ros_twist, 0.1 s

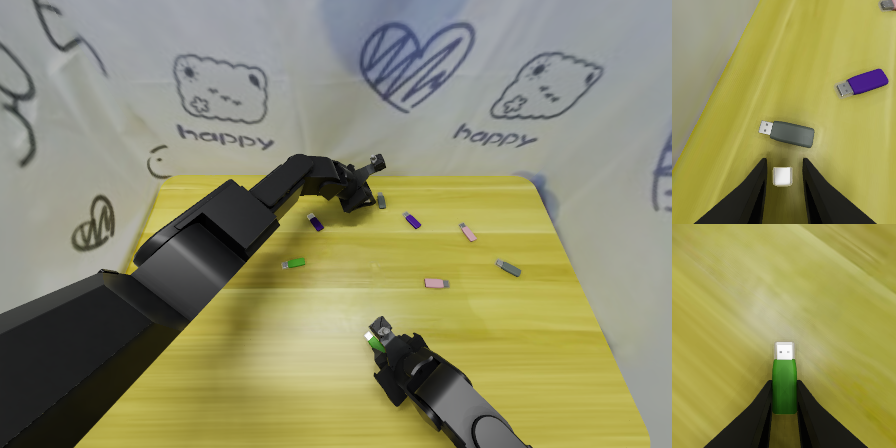R 273 -62 14, 41 37 -83, 66 -75 0, 18. L 624 -53 29, 22 -65 -73, -95 -31 0, 27. Base. Camera 218 24 593, 50 1 -87, 2 -100 0

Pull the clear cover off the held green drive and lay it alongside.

right_twist: {linear: {x: -0.005, y: -0.013, z: 0.015}, angular: {x: -0.05, y: 0.12, z: 0.06}}
right_gripper: {position: 0.000}
left_twist: {linear: {x: -0.129, y: 0.041, z: 0.096}, angular: {x: -0.11, y: 0.08, z: -0.51}}
left_gripper: {position: 0.028}
cmd_vel: {linear: {x: 0.000, y: 0.000}, angular: {z: 0.00}}
